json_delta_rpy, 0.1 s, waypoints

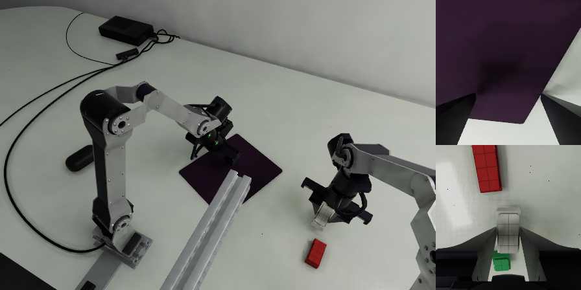R 285 -149 49, -6 2 -100, 18 98 1, 32. L 375 185 16, 39 -17 -90, 27 96 -6, 88. Camera -106 -38 718, 56 28 -78, 45 -89 0

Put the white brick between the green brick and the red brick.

{"right": {"position": {"x": -8.0, "y": -19.7, "z": -24.0}, "rotation": {"roll": -0.5, "pitch": 0.6, "yaw": 5.1}, "grip": 0.22}, "left": {"position": {"x": -0.9, "y": -2.7, "z": 0.0}, "rotation": {"roll": -0.2, "pitch": 0.4, "yaw": 0.3}}}
